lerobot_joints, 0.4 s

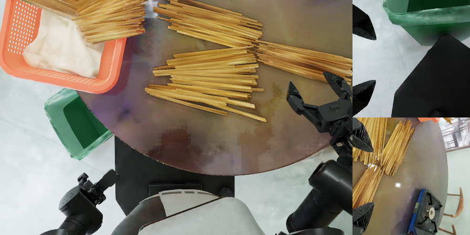R joints 19 -6 -29 -152 17 71 61, 369 -336 200, 77 23 -59, 26 -97 -4, 92. L joints 38 31 -25 -93 -16 47 -11, -27 336 -249, -2 10 -99, -78 -62 -5, 76. Camera 295 34 1040, -4 -3 -100, -1 -100 3
{"right_j1.pos": 19.5, "right_j2.pos": -6.0, "right_j3.pos": -29.0, "right_j4.pos": -152.4, "right_j5.pos": 17.1, "right_j6.pos": 70.5, "right_j7.pos": 60.7, "right_grip.pos": 100, "left_j1.pos": 37.6, "left_j2.pos": 30.9, "left_j3.pos": -24.6, "left_j4.pos": -92.8, "left_j5.pos": -16.2, "left_j6.pos": 46.6, "left_j7.pos": -11.4, "left_grip.pos": 82}

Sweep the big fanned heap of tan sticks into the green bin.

{"right_j1.pos": 22.6, "right_j2.pos": -13.8, "right_j3.pos": -28.9, "right_j4.pos": -149.6, "right_j5.pos": 14.9, "right_j6.pos": 66.8, "right_j7.pos": 59.8, "right_grip.pos": 100, "left_j1.pos": 37.8, "left_j2.pos": 30.8, "left_j3.pos": -24.7, "left_j4.pos": -92.5, "left_j5.pos": -16.0, "left_j6.pos": 46.7, "left_j7.pos": -11.6, "left_grip.pos": 83}
